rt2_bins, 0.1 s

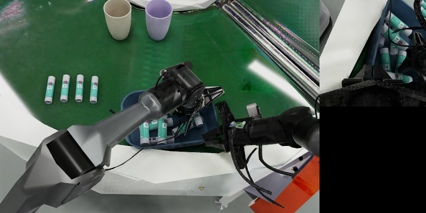R 266 -167 71, 20 63 -75, 81 33 49, 4. L 367 -141 47, 26 -25 -93, -22 92 -31, 31. Camera 3 2 730, 47 -7 -88, -3 -100 6

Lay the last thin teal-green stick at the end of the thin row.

0 128 128 128 128 128 128 253 128 128 128 128 128 128 160
